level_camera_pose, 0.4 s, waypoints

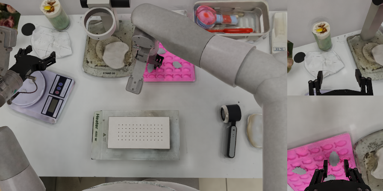R -9 835 317, 0 100 0, -96 0 29, 35. L -337 722 313, 21 59 78, 96 1 -26, 71. Camera 878, -3 97 24, 100 4 0
R498709329500600500404500529035 L416681328521559578596501474071

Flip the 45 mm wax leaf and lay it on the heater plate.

R499711329500600500404500529034
